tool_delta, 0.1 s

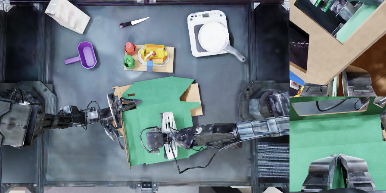R 15 761 -102, -67 74 -7, -9 1 100, 0. L -25 783 10, 97 10 24, 8 77 -64, 2. Camera 852, -1 100 4, 100 1 0

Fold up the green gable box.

R502502496501500499500 L500495499500500496498
